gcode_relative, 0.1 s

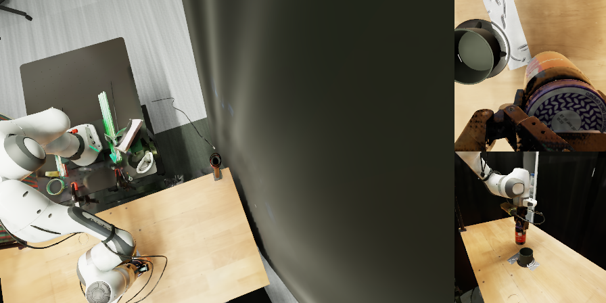R 605 199 136, 0 -1 -100, 1 100 -1, 72. Camera 492 629 1258, -23 7 -97, 28 96 0

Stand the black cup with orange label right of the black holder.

G91 G1 X0.1 Y-2.2 Z2.1 A0.0 B0.0 C0.0 S52.6
